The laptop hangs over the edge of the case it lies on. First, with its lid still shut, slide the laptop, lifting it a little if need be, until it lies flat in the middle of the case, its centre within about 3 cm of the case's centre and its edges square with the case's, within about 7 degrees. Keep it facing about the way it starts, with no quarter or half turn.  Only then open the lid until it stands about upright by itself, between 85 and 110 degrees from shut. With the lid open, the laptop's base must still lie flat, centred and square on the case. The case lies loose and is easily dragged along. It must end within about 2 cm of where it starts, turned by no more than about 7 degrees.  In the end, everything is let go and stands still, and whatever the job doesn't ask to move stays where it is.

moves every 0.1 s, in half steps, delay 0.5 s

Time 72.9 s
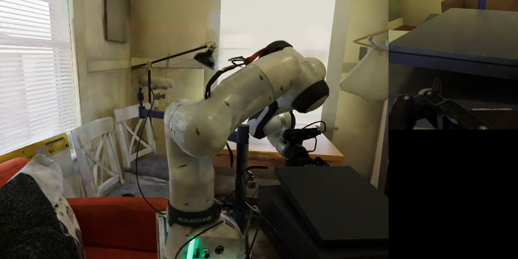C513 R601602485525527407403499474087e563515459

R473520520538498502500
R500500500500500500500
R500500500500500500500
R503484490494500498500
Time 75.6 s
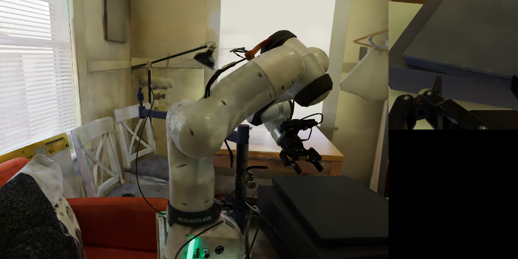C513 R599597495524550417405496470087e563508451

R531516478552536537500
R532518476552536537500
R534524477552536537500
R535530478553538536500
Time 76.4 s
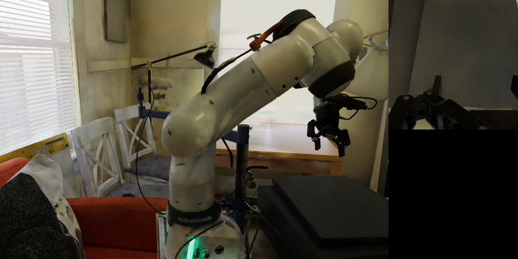C513 R608580483483573433406469489087e565501430

R528548495542536528500
R524548498537534527500
R519546501534532525500
R519544501532530523500
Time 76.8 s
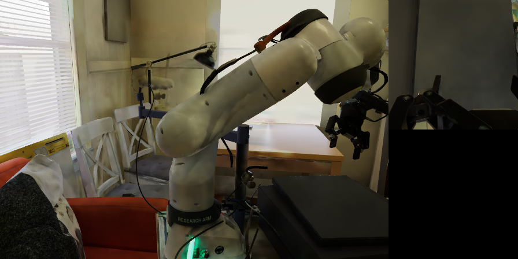C513 R614578473463578449411454494087e567503420

R517542507527528517500
R517542507526528516500
R513542509524526515500
R513542509522526514500
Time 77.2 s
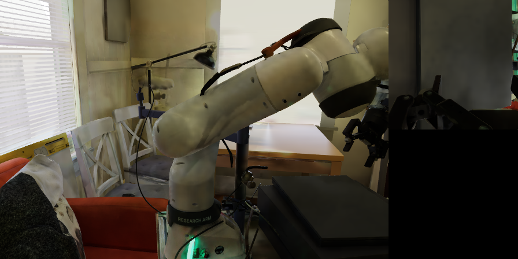C513 R618580467447578466418442495087e569509414

R513542509521526512500
R513542507518526513500
R513542507518524513500
R514542505518524513500
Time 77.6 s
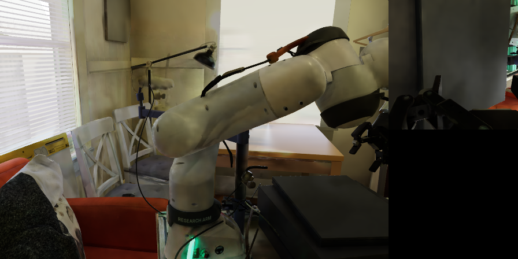C513 R620582463439575475423436494087e571513412

R513540509516524509500
R511538515513522507500
R509536519510520503500
R508534520509518501500
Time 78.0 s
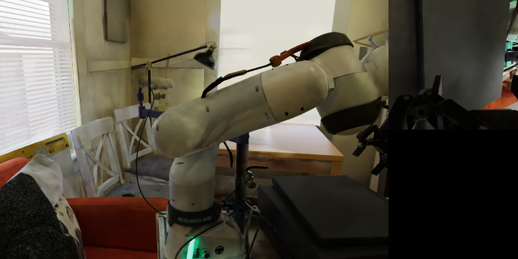C513 R621583461434573482427432494087e572517410

R508534520509518501500
R508534520509518501500
R509534519507518500500
R508528516504516501500
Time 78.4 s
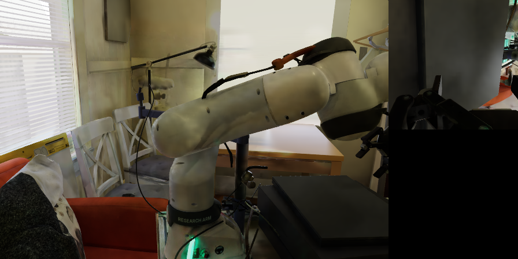C513 R621584460431571486429430493087e572519410

R506518512503512500500
R504506508
R502498504
R500492503
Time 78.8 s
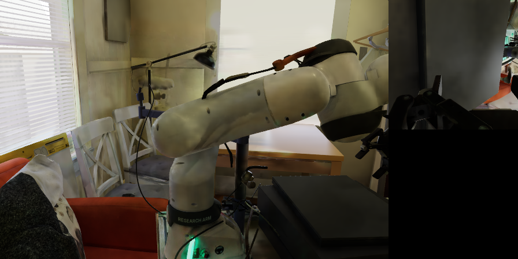C513 R622585461430570489430429493087e573520409

R500492500
R500492500
R500494497
R500496497
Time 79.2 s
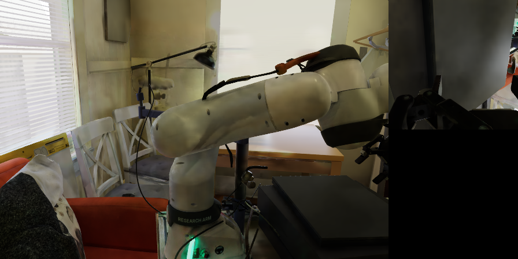C513 R622589462429570495430429496087e573523408

R500498497
hold
hold
R498502496
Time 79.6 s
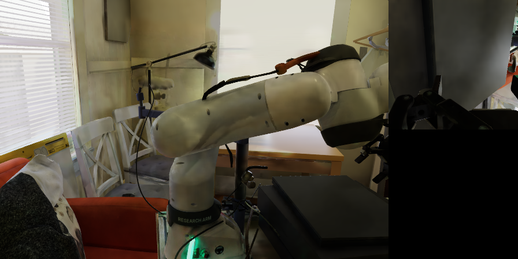C513 R623588463429570496430429497087e573523408

R498502496
R498502496
R499502494
R500528497
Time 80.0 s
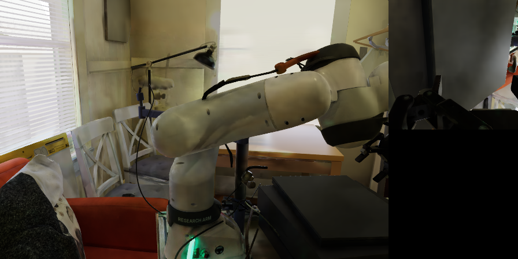C513 R622588463429571495429429496087e573523408

R501550498
R503566500500498500500
R506572505
R503562507
R500552507506498499500
R492534504506498499500
R489522502504498498500
R490516500505498496500
R488512499505500496500
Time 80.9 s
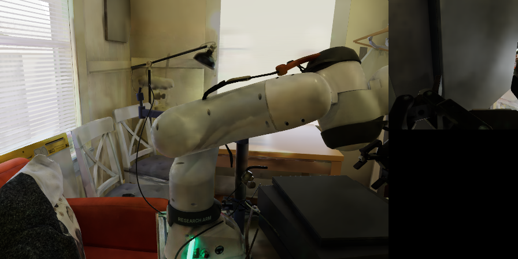C513 R622594462429570493430429498087e573524408

R487506498
R484502498
R481500499
R482498497
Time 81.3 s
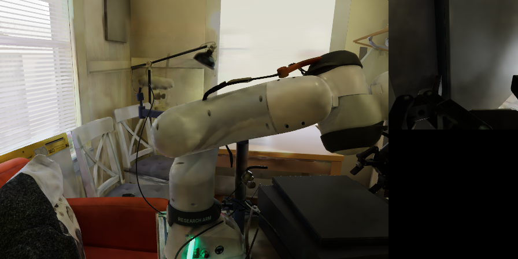C513 R620598463428569493431428497087e574526407

R484498498
R484498498
R484498498
R484496498
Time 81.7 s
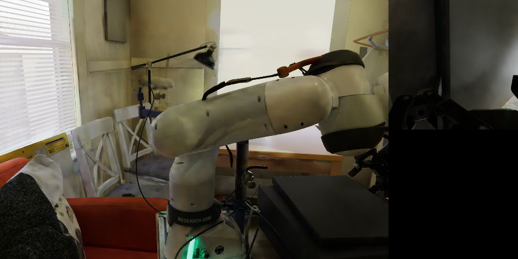C513 R619599463429570494430428496088e573525405

R484496498
R484496498
R484496498
R484496498
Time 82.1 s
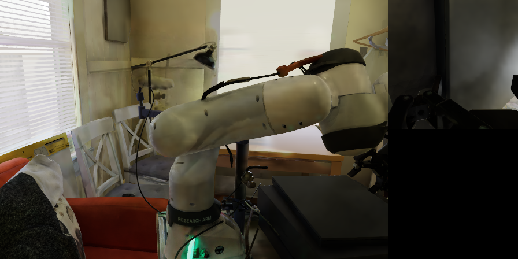C513 R619599463430571495429429496088e572525403

R484496498
R484496498
R484496498
R484496498
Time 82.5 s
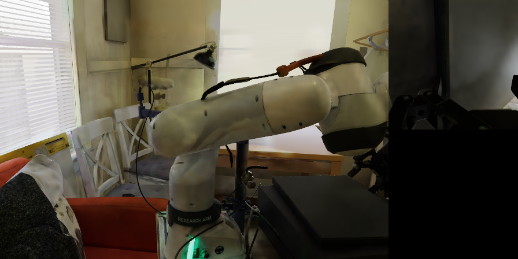C513 R618600463430572495428430496088e572524402

R484496498
R484484498
R484474498
R484464498
R481454499
R480442498
R480434498
R478428496
R478424496500500507500
R475418497500500507500
R472416497500500507500
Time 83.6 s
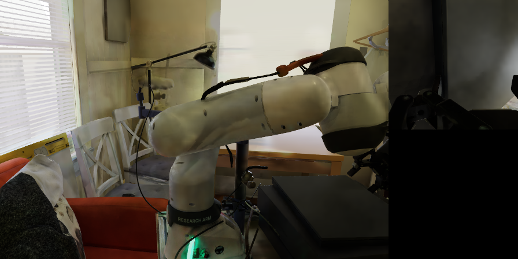C513 R618598463431572495428431496088e572524402

R474430499501500508500
R475444497501500508500
R477458498500500510500
R480466498500500510500
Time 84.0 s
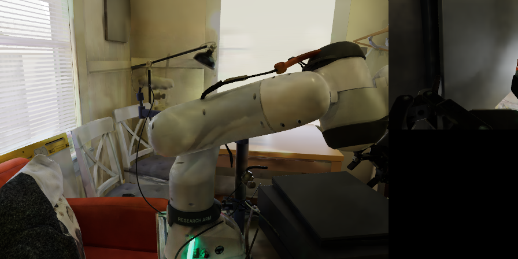C513 R618592463432573494427432496088e571521401

R480470498500500510500
R480470498500500510500
R480470498500500510500
R480470498500500510500
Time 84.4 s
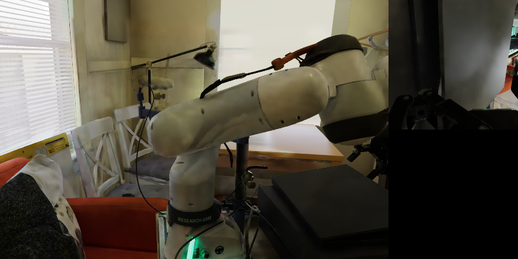C513 R617587463432573494427432495088e570518400

R480470498500500510500
R480472498500500510500
R480474498500500510500
R480474498500500510500
R480476498500500510500
R480476498500500510500
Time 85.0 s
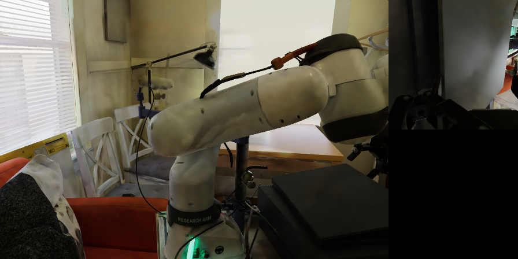C513 R617586463432573494427432496088e570518400

R480476498500500510500
R480476498500500510500
R480476498500500510500
R480476498500500510500
R480476498500500510500
R480476498500500510500
R496490499500500510500
R510506500500500510500
R512518501500500510500
R513530499500500510500
R509538501504500508500
R506544505505502506500
R503536507508502503500
R495530506507502500500
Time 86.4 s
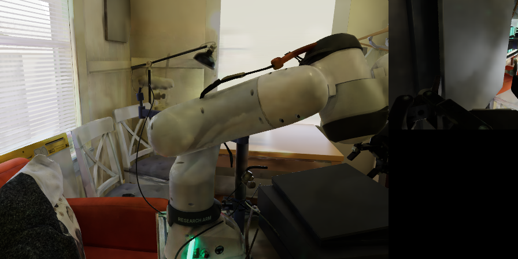C513 R617586463432573493427431496088e570518401

R488516506506502499500
R485508507507504497500
R489486509506504495500
R493466510506506495500
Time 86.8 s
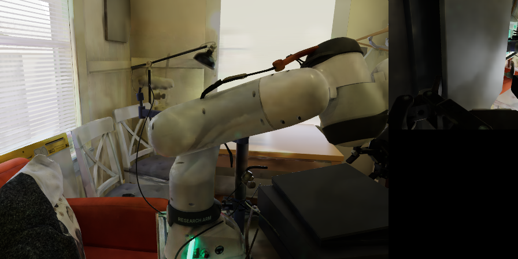C513 R615589462429570492430429497088e571520402

R483430510505504496500
R474398509
R458370507
R444352506
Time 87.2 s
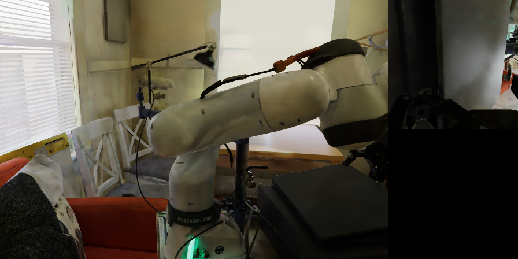C513 R612591461428569492431428496088e570520399

R428350505
R417356502
R407372502
R403384502
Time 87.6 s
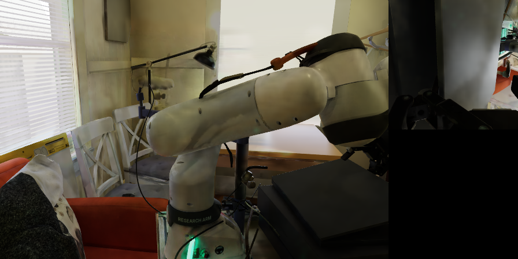C513 R610581461429570494430429496088e567516395

R396400501
R391410501
R394426500e426448452
R400440499506504499500e428456453
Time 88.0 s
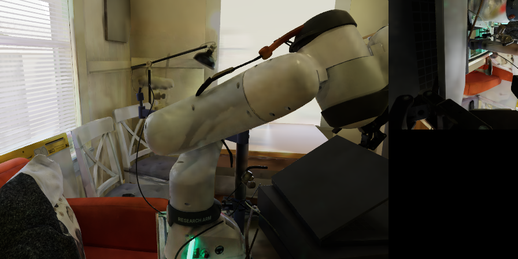C513 R600563461429570493430429496088e562507391

R416454501506504499500
R416464501506504499500
R414468503507504500500
R420472502507506500500
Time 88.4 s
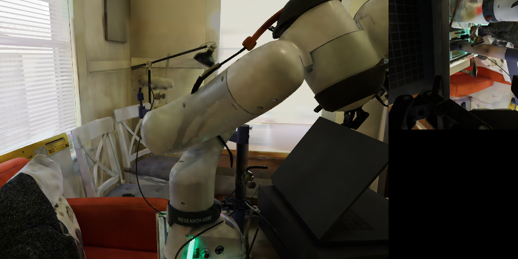C513 R585549460429570491430429496088e553499384

R420478502507506500500
R424484502509506501500
R433488504510504500500
R443490504510504500500
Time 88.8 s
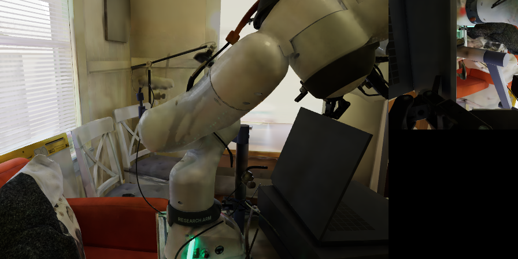C513 R570541459430570490430429496088e543493378

R462492505510506500500
R471492506512506501500
R478494506512506501500
R481494506513506499500
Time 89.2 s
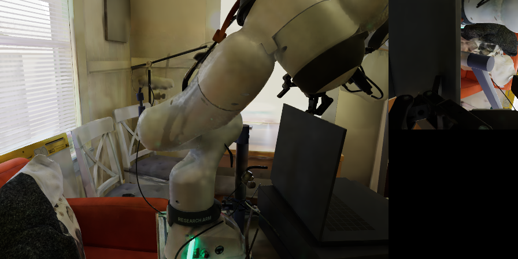C513 R557539458429570490430429497088e536491373

R483494507513506499500
R484494508514506501500
R487492508514506501500
R487492508514506501500
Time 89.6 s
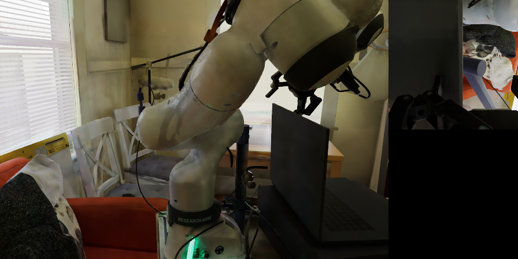C513 R551539457429570489430429498088e532490371

R493492510514506498500
R497490510514504498500
R503490510514504498500
R507490510514506501500
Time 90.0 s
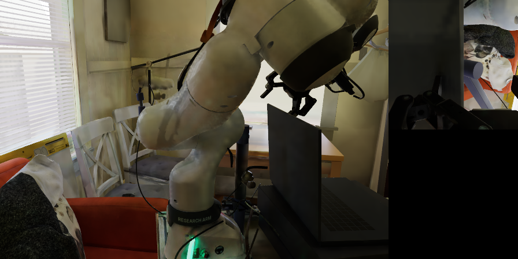C513 R548540457429570488430429498088e530490370

R509490511514506501500
R509488511514506501500
R509488511513506499500
R509490511511504498500
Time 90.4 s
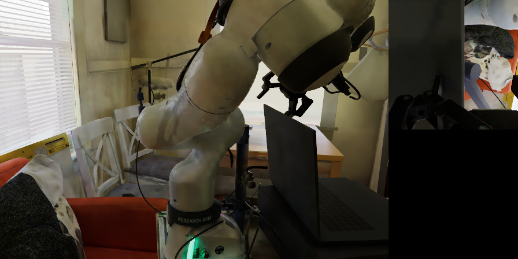C513 R545540457429570488430429498088e529491368

R510492510508504499500
R507496507
R506498505
R506500502
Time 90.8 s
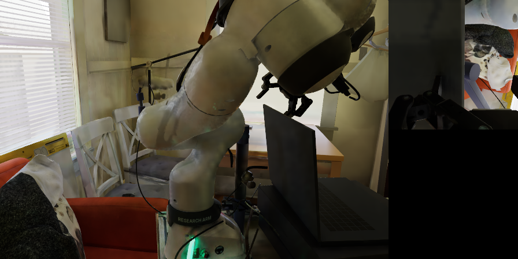C513 R545540457429570490430428497088e529492367

R504500501
R504500501
R504502501
R504502501
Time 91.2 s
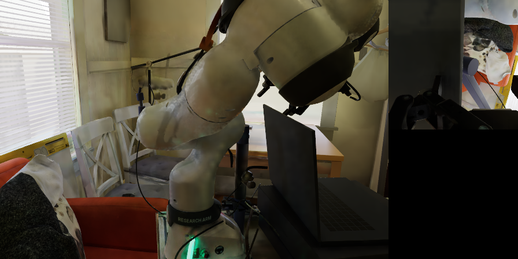C513 R546539458428570495430428495088e529495365

R504502501
R506502499
R506500499
R506500499
R506500499
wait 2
